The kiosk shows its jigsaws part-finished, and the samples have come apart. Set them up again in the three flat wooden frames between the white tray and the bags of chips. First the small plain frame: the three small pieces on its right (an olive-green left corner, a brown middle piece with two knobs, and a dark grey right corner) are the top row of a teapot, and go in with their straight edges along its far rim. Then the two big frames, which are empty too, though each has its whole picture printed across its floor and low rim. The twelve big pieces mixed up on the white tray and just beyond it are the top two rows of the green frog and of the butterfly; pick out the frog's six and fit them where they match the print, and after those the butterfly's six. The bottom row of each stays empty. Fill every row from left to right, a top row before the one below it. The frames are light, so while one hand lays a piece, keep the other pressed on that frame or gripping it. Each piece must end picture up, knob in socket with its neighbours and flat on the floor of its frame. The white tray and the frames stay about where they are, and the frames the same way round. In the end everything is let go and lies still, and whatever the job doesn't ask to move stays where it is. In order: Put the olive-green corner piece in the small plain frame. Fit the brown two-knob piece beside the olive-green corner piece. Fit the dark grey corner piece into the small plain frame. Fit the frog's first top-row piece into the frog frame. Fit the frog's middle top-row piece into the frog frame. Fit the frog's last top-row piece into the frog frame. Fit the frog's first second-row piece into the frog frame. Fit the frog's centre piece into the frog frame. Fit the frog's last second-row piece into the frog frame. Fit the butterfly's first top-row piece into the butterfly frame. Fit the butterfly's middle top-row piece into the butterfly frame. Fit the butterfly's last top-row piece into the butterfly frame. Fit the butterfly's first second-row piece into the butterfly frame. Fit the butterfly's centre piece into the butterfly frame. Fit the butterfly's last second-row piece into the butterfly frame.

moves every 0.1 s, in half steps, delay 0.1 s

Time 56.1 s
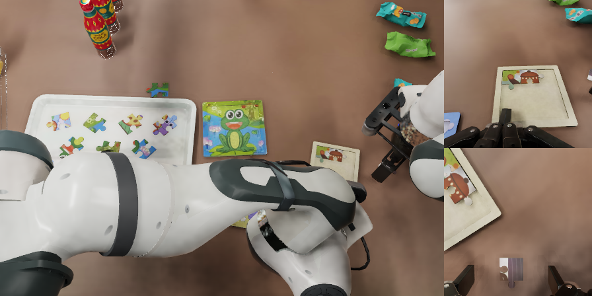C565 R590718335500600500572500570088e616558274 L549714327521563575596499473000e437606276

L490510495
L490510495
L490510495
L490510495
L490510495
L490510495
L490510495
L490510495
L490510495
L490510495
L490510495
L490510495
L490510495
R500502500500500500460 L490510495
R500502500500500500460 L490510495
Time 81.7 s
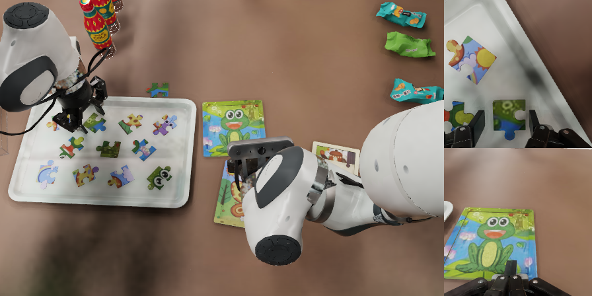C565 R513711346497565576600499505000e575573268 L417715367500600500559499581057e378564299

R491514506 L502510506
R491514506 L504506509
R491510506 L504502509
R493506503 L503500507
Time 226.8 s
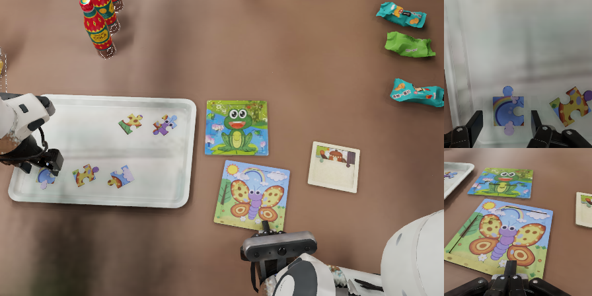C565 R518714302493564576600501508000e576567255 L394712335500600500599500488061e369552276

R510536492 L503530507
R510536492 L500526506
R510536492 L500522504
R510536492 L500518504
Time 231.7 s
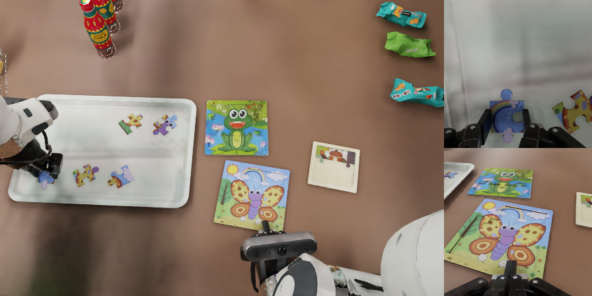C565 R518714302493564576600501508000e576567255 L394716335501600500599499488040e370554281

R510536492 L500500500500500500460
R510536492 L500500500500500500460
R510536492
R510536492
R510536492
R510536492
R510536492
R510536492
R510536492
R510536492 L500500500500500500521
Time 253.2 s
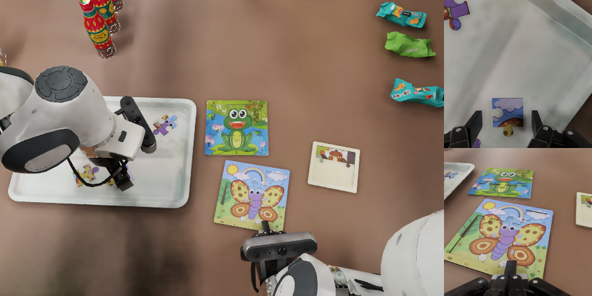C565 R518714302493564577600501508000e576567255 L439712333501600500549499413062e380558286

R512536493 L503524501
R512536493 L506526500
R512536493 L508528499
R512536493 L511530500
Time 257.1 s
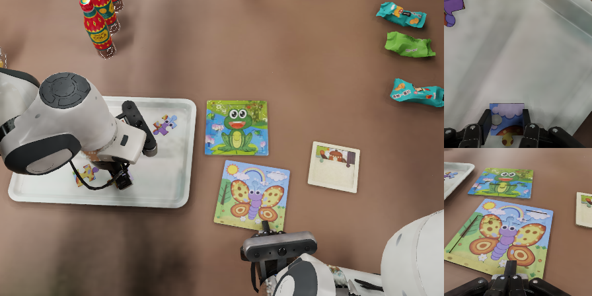C565 R518714302493564577600501508000e576567255 L438717333501600500549499413041e381560290

R512536493 L499502498500500500460
R512536493
R512536493
R512536493
R512536493
R512536493
R512536493 L516480498
R512536493 L531460496
R512536493 L573446495500488500490
R512536493 L608436496498476501490
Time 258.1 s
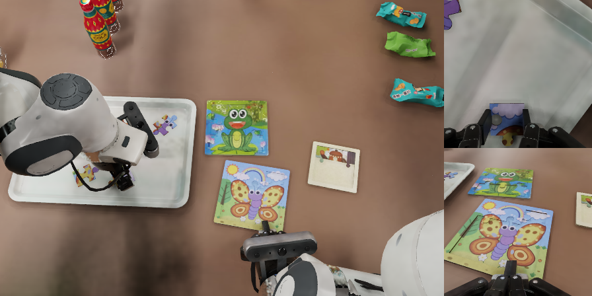C565 R518714302493564577600501508000e576567255 L440715332501600500549500413041e382560289

R512536493 L651440497498464501490
R512536493 L684448492498454501490
R512536493 L704464489496450500490
R512536493 L714484487494446500490
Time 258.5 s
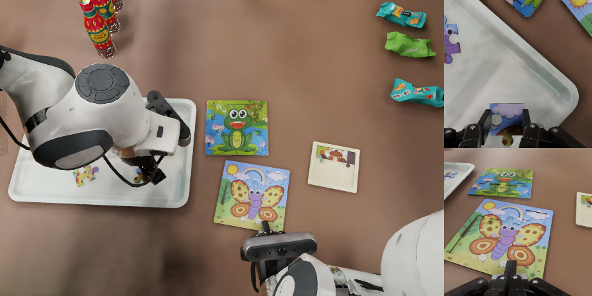C565 R518714302493564577600501508000e576567255 L463704330501600504565502424041e387560286

R512536493 L716504493491446499490
R512536493 L715520500492444501490
R512536493 L712532505492444501490
R512536493 L711540507493444503490
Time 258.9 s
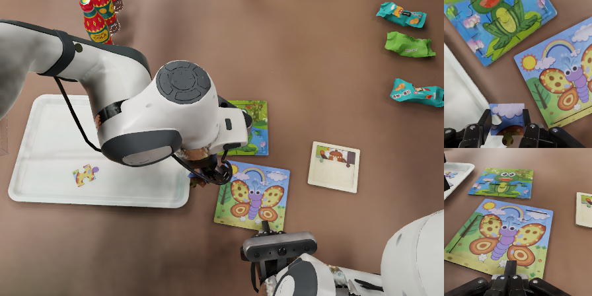C565 R518714302493564577600501508000e576567255 L488701327502600503581500441041e397566289

R512536493 L690546509493446503490
R512536493 L672552512494446502490
R512536493 L632556513494452502490
R512536493 L600558514494458502490
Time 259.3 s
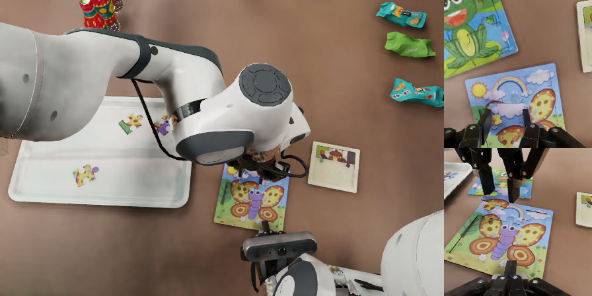C565 R518714302493564577600501508000e576567255 L513704325501600502594499465041e412579292

R512536493 L565554513494472502490
R512536493 L541550512494484502490
R512536493 L525542509494492502490
R512536493 L517536506496496501490
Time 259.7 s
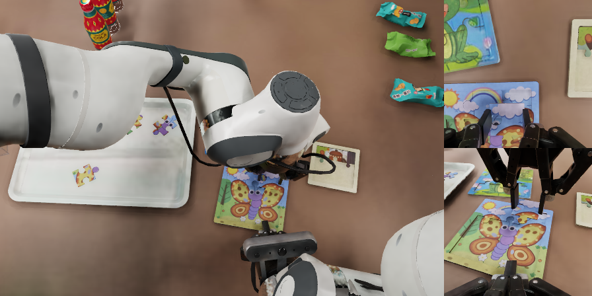C565 R518714302493564577600501508000e576567255 L521710326501600502598500478041e420588293

R512536493 L514528503
R512536493 L513524501
R512536493 L513520501
R512536493 L514518503
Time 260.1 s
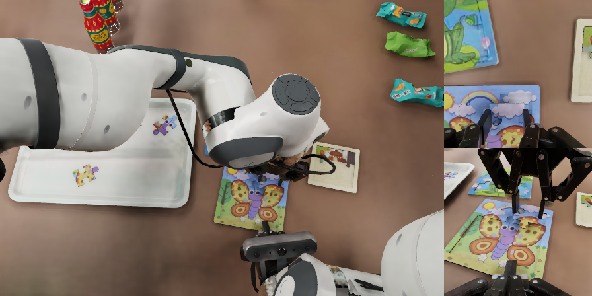C565 R518714302493564577600501508000e576567255 L522712327500600502598500479041e421590293

R512536493 L514516503
R512536493 L515516505
R512536493 L514516503
R512536493 L514516503
R512536493 L513516501
R512536493 L510512498
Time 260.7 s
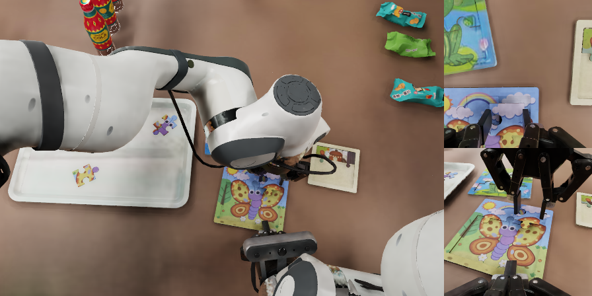C565 R518714302493564577600501508000e576567255 L522713327500600502598500479041e422591293

R512536493 L506506498
R512536493
R512536493 L498494501
R512536493 L496494500
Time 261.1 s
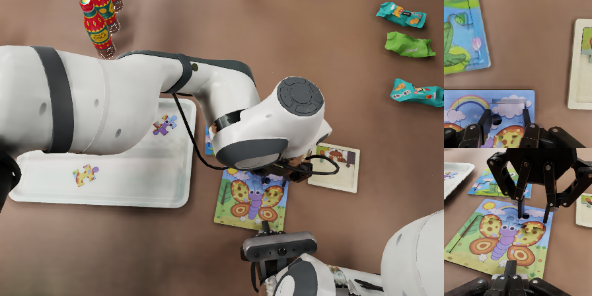C565 R518714302493564577600501508000e576567255 L524715327500600501598500480041e423593294

R512536493 L496494500
R512536493 L496496500
R512536493 L496498500
R512536493 L496496500
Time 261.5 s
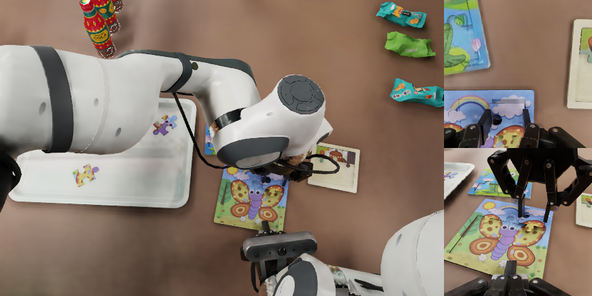C565 R518714302493564577600501508000e576567255 L524715327500600500598500480041e423593294

R512536493 L496496500
R512536493 L496496500
R512536493 L496496500
R512536493 L496496500
R512536493 L496496500
R512536493 L496498500
R512536493 L495498498
R512536493 L495500498
R512536493 L495500498
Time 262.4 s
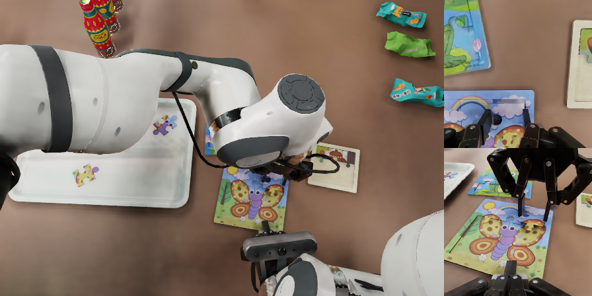C565 R518714302493564577600501508000e576567255 L524714327500600500598500479041e423593294

R512536493
R512536493
R512536493
R512536493
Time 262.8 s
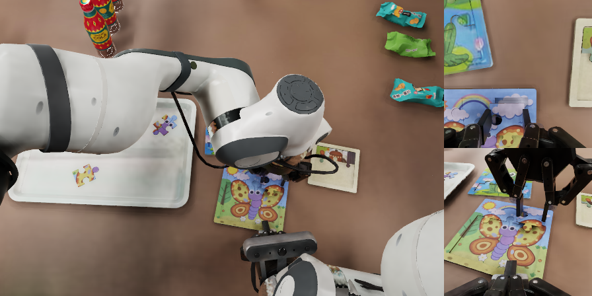C565 R518714302493564577600501508000e576567255 L523714327500600500598500479041e423593294

R512536493
R512536493
R512536493 L504502499
R512536493 L506504500
R512536493 L509506501
R512536493 L510506503
R512536493 L512508502
R512536493 L514510503
R512536493 L514510503
R512536493 L514510503
R512536493 L514510503
R512536493 L514510503
R512536493 L515510505
R512536493 L514510503
R512536493 L512508502
R512536493 L509504501
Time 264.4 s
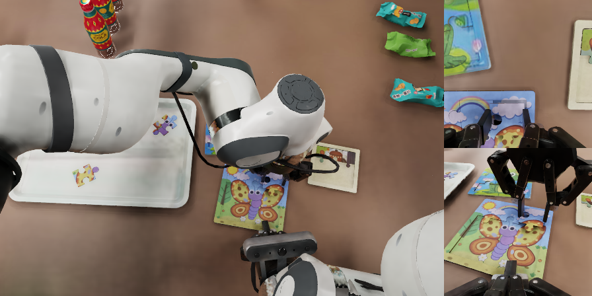C565 R518714302493564577600501508000e576567255 L524715327500600500598500480041e423594294

R512536493 L504500500
R512536493
R512536493 L496496501
R512536493 L494498502
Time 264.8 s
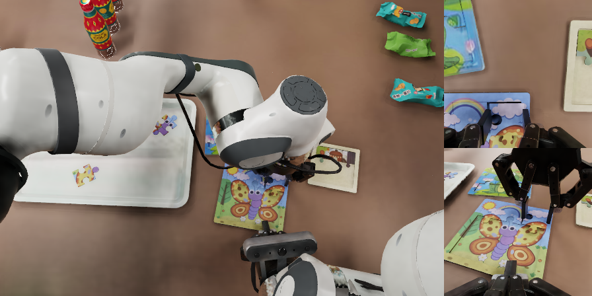C565 R518714302493564577600501508000e576567255 L525716327501600500598499480041e424595294

R512536493 L494498500
R512536493 L494498500
R512536493 L494498500
R512536493 L494498500
R512536493 L496498500
R512536493 L496498500
R512536493
R512536493
R512536493
R512536493
R512536493
R512536493
R512536493
R512536493
R512536493
R512536493
R512536493
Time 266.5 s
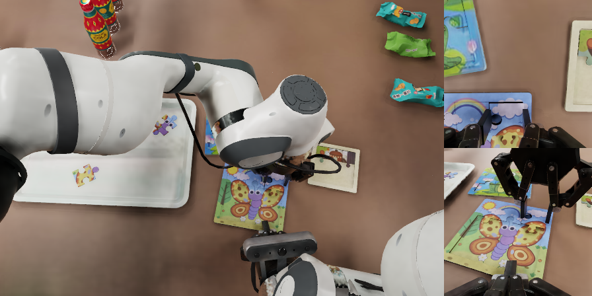C565 R518714302493564577600501508000e576567255 L525716327500600500598500479041e424595294

R512536493
R512536493
R512536493
R512536493
R512536493 L503500501
R512536493
R512536493
R512536493
R512536493
R512536493
R512536493
R512536493
R512536493
R512536493
R512536493
R512536493
R512536493
R512536493
R512536493
R512536493 L503500503
R512536493
R512536493
R512536493
R512536493
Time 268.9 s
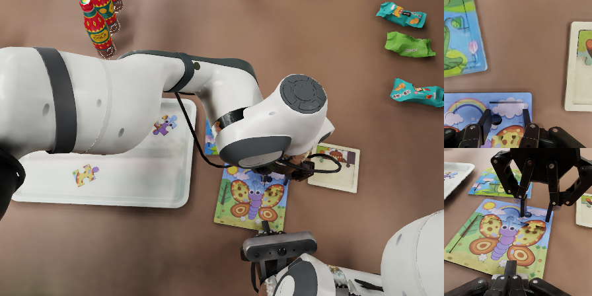C565 R518714302493564577600501508000e576567255 L525715328500600500598500479041e423594294

R512536493
R512536493
R512536493
R512536493
R512536493
R512536493
R512536493
R512536493
R512536493
R512536493
R512536493
R512536493
R512536493
R512536493
R512536493 L494498496
R512536493 L489496494
R512536493 L487496494
R512536493 L486494492
R512536493 L486494492
R512536493 L489494494
R512536493 L491496495
R512536493 L492496497
R512536493 L495498498
R512536493 L497498497
R512536493 L497498499
R512536493
R512536493
R512536493
R512536493
R512536493
R512536493
R512536493
R512536493
R512536493
R512536493
R512536493
R512536493
R512536493
R512536493
R512536493
R512536493
R512536493
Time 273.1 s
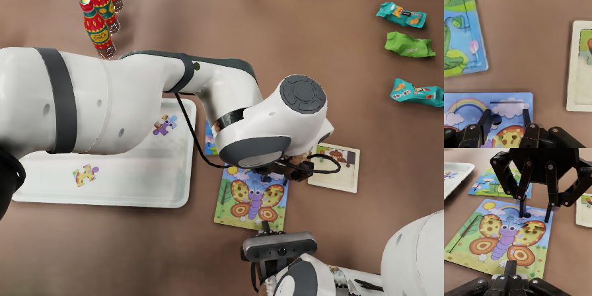C565 R518714302493564577600501508000e576567255 L525715328500600500598500479041e423595294

R512536493
R512536493
R512536493 L502502499499498498514
R512536493 L502500499499498498507
R512536493 L502500499499500498507
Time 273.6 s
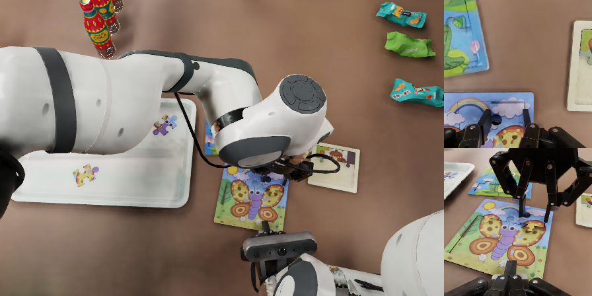C565 R518714302493564577600501508000e576567255 L524715328500600500598500479044e423594294

R512536493
R512536493
R512536493
R512536493
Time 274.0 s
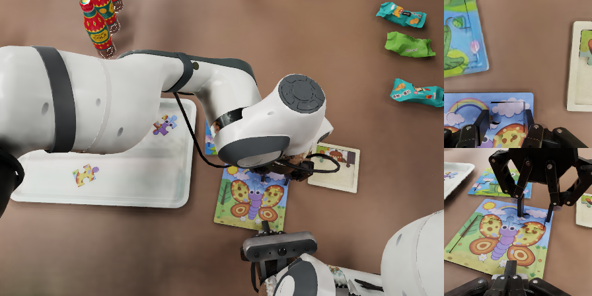C565 R518714302493564577600501508000e576567255 L524715328501600500598500479047e423594294

R512536493
R512536493
R512536493
R512536493 L500496500
R512536493 L500492500
R512536493 L496474501
R512536493 L492456501
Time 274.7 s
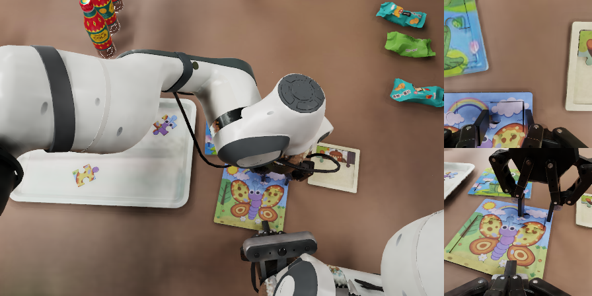C565 R518714302493564577600501508000e576567255 L525715328501600500598499480047e423594294

R512536493 L468450506
R512536493 L445450509
R512536493 L439476509497498503460
R512536493 L446498504497498503460
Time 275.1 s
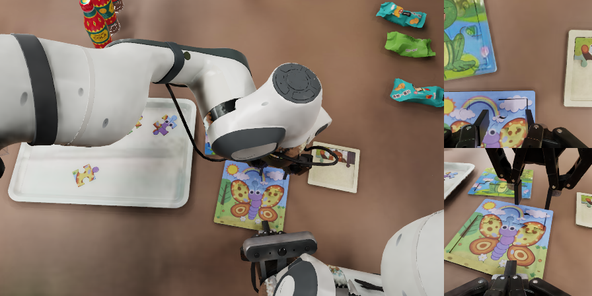C565 R518714302493564577600501508000e576567255 L522709330502600501598499479046e420589294

R512536493 L465518499496498501460
R512536493 L484528491496500501469
R512536493 L496528491497500499479
R512536493 L504526494497500499490
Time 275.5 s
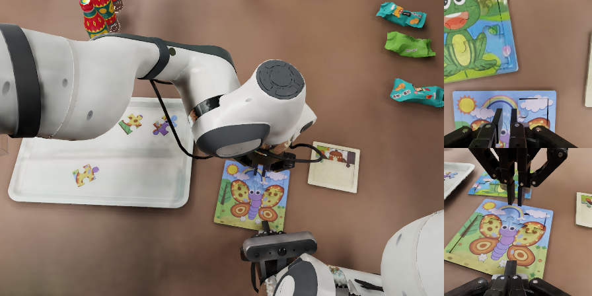C565 R518714302493564577600501508000e576567255 L516710330500600501598500480008e417586294

R512536493 L506522498
R512536493 L507520502
R512536493 L510520503
R512536493 L510520505
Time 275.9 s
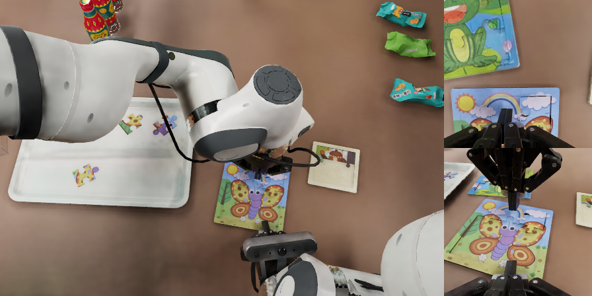C565 R518714302493564577600501508000e576567255 L515711329500600500598500479003e417586294

R512536493 L510522505
R512536493 L510524505
R512536493 L510524505
R512536493 L511524506
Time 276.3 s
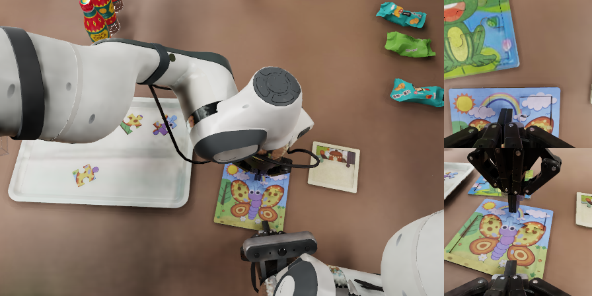C565 R518714302493564577600501508000e576567255 L515712329500600500598500479003e417587295

R512536493 L509522507
R512536493 L509518507
R512536493 L509516507
R512536493 L511514506
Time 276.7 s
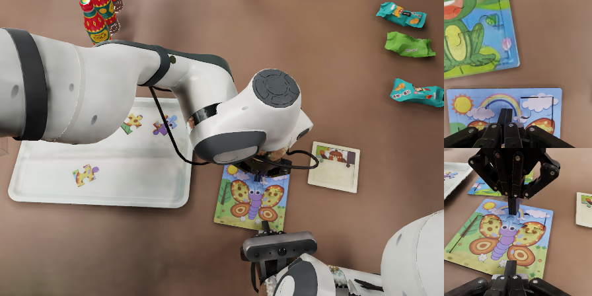C565 R518714302493564577600501508000e576567255 L515714329500600500598500479003e418587295

R512536493 L511514506
R512536493 L509514507
R512536493 L511512506
R512536493 L511510506
R512536493 L512504504
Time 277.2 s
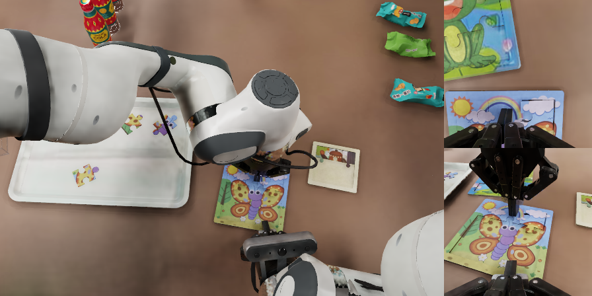C565 R518714302493564577600501508000e576567255 L515715329500600500598500480003e418588295

R512536493 L509500501
R512536493 L506498498
R512536493
R512536493
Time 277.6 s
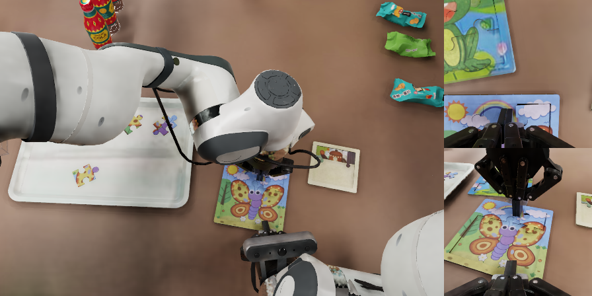C565 R518714302493564577600501508000e576567255 L517715330501600500598499480003e419589295

R512536493 L496500500
R512536493 L496500500
R512536493 L496498500
R512536493 L496498500
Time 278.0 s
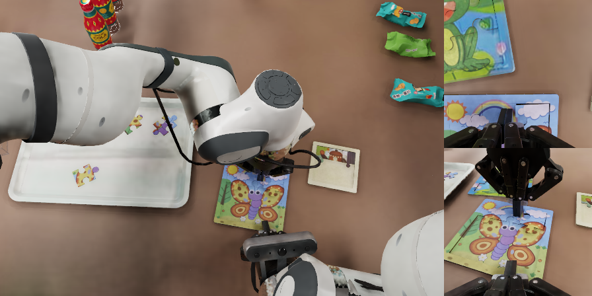C565 R518714302493564577600501508000e576567255 L517716330501600500598499480003e419589295

R512536493 L496498500
R512536493 L496498500
R512536493 L497498499
R512536493 L497498499
R512536493
R512536493
R512536493
R512536493 L501498497
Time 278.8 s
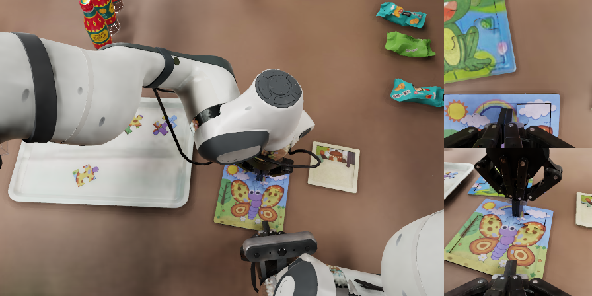C565 R518714302493564577600501508000e576567255 L516715330500600500598499480003e419589295

R512536493 L504498499
R512536493 L506498498
R512536493 L509500496
R512536493 L511500496
R512536493 L511502496
R512536493 L511502496
R512536493 L509504496
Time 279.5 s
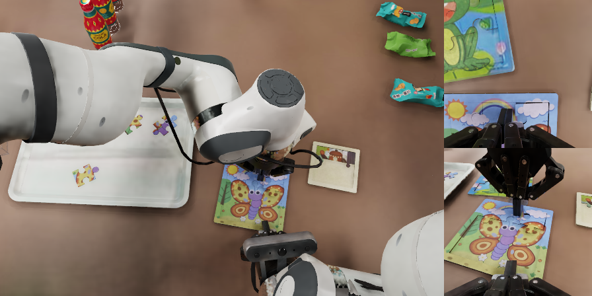C565 R518714302493564577600501508000e576567255 L517715330500600500598500480003e419589295

R512536493 L507504497
R512536493 L506506500
R512536493 L506506500
R512536493 L506506500
R512536493 L506504498
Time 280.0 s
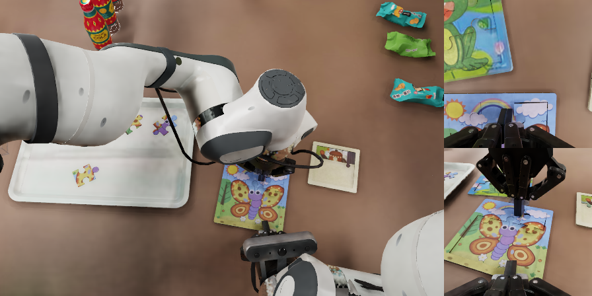C565 R518714302493564577600501508000e576567255 L517715330500600500598500480003e420590295

R512536493 L504502499
R512536493
R512536493
R512536493
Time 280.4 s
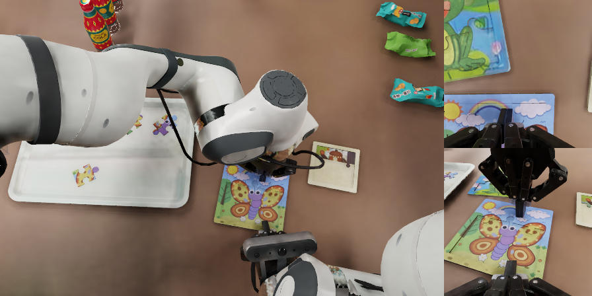C565 R518714302493564577600501508000e576567255 L518715329501600500598499479003e420590295

R512536493
R512536493 L483480507
R512536493 L469460514
R512536493 L429448532500508500497
R512536493 L388438548500518500497
R512536493 L342440562500530500498
R512536493 L310446570500538500500
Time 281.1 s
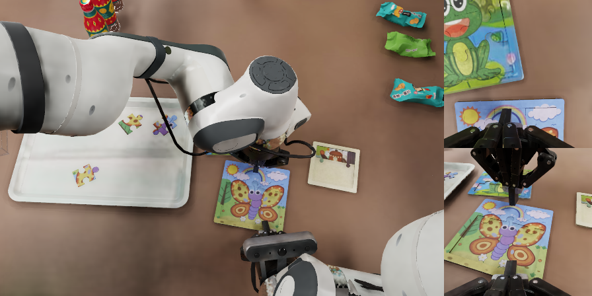C565 R518714302493564577600501508000e576567255 L509710337500600499597500474000e413584297

R512536493 L296458571501542497500
R512536493 L292468567501544497500
R512536493 L292478562501544497540
R512536493 L297484558503546497540
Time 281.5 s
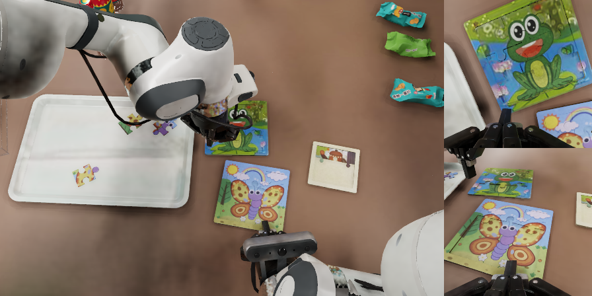C565 R518714302493564577600501508000e576567255 L482707351499600498589500455003e399574300

R512536493 L303494556503546497540
R512536493 L309500556502546495540
R512536493 L333508544502546495538
R512536493 L356514537502546495529
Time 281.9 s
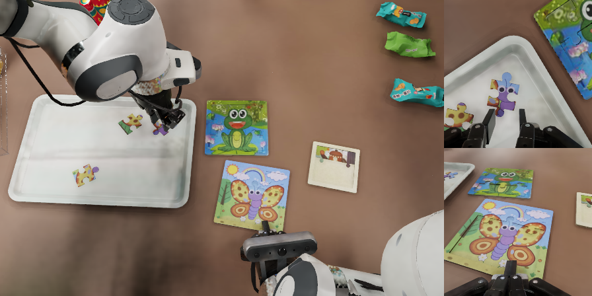C565 R518714302493564577600501508000e576567255 L458708362499600498579500439037e388569301

R512536493 L396522519503542497519
R512536493 L430526508503538497509
R512536493 L464524495504526499500
R512536493 L484524491506518498500
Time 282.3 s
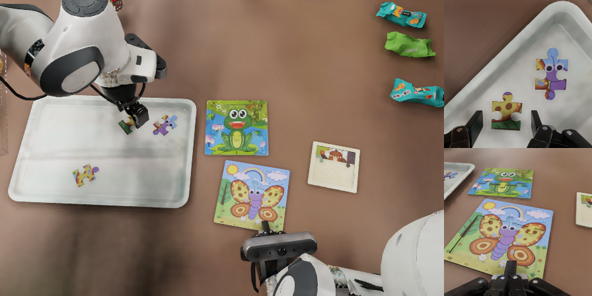C565 R518714302493564577600501508000e576567255 L442711368500600497567498426061e381568303

R512536493 L493524492506512498500
R512536493 L493524494506508498500
R512536493 L492520497504508500500
R512536493 L490518497504506500500
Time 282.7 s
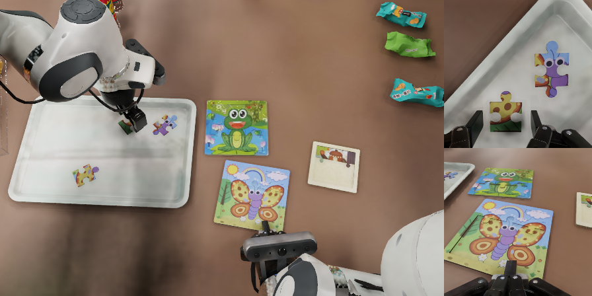C565 R518714302493564577600501508000e576567255 L441714367501600497564497424061e381569305

R512536493 L491512499506506500500
R512536493 L493506503506506500500
R512536493 L491504504506506500500
R512536493 L490504502506504500500
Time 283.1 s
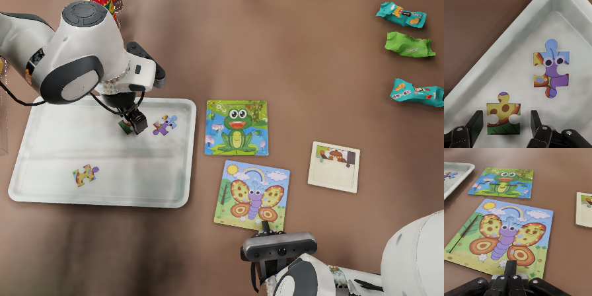C565 R518714302493564577600501508000e576567255 L441716366501600497564497423061e381570305

R512536493 L490502502506504500500
R512536493 L489504500504504500500
R512536493 L492502497
R512536493 L495500498
